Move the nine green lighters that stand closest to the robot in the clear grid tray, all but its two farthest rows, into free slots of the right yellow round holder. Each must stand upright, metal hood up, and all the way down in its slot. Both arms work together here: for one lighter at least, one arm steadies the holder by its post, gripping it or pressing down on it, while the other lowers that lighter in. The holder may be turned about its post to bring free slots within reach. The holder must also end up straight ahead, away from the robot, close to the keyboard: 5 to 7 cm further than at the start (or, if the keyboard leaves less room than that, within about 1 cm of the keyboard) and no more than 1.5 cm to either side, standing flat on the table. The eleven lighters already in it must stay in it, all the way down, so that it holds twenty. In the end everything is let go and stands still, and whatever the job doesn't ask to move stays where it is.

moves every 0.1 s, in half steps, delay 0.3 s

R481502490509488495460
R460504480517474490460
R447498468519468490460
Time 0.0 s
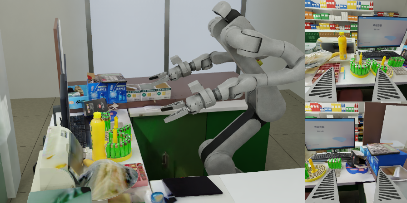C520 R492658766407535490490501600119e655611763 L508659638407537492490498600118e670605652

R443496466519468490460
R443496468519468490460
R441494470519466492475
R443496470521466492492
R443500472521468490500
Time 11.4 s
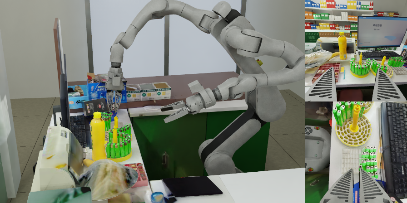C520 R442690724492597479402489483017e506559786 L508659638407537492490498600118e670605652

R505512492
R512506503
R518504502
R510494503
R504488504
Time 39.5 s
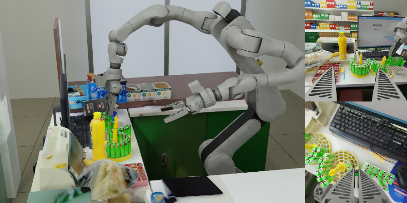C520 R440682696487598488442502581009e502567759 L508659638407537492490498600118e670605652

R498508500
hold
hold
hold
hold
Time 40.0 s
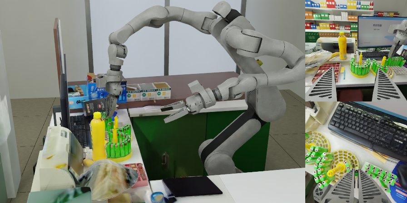C520 R440685696487598488442502581009e502568759 L508659638407537492490498600118e670605652

R498502498
R496502498
R500504498
R504506500
R504506502
R502506502
R500506500
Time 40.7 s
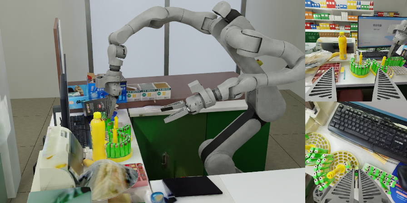C520 R440685696486598487442502581009e502569758 L508659638407537492490498600118e670605652

R500506500
R500506500
R500504500
R500504498
R500504498
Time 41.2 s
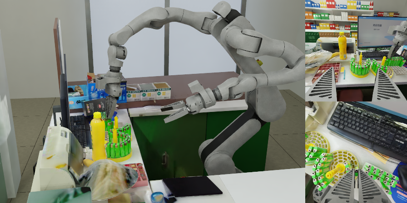C520 R440687696487598488442502581009e502570758 L508659638407537492490498600118e670605652

R500504500
R500504500
R500504500
R500504500
R498506500
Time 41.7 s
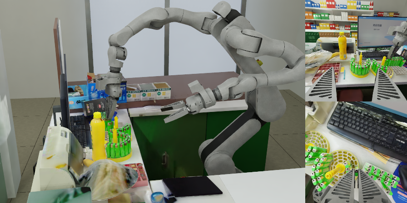C520 R440687696487598488442502581009e502570758 L508659638407537492490498600118e670605652

R498506500
R498508500
R500510500
R500510500
R500510500
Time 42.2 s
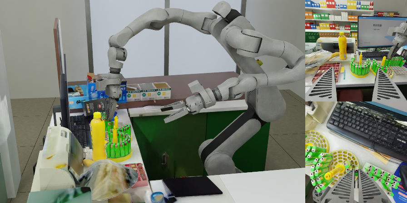C520 R440689696487598488442502581008e502571757 L508659638407537492490498600118e670605652

R500508500
R498504500
hold
hold
hold
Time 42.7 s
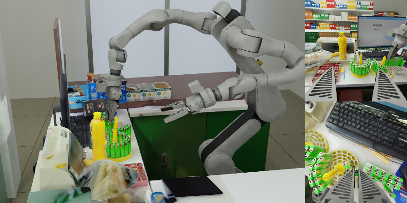C520 R440691696487598488442502581008e502572757 L508659638407537492490498600118e670605652

hold
R502500500500500500514
R502500500500500500505
hold
R496498500
R496498500
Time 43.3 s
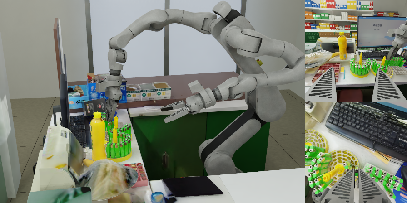C520 R440691696487598488442502581012e502573757 L508659638407537492490498600118e670605652

hold
hold
R500488500
R500476500
R501466506502484502506
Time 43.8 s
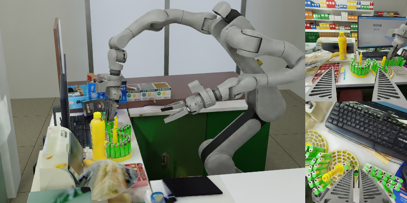C520 R440691696487598488442502581013e502572757 L508659638407537492490498600118e670605652

R503462512502470504506
R504466523502464504500
R499472528501464506500
R498480534501466506500
R498484536501466506500
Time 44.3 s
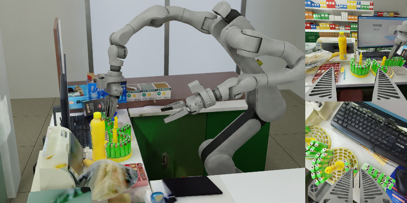C520 R440685698486598487431500572017e502567760 L508659638407537492490498600118e670605652

R498488538501464506500
R498488536502464504500
R498492534502464504500
R498494534501464506500
R500498534501464506500
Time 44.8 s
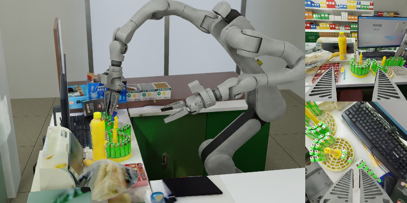C520 R440682707486598485412494546018e503558769 L508659638407537492490498600118e670605652

R500498534502466504500
R501502532502466504500
R501504532502464504500
R502502518500478502500
R503504514500482502500
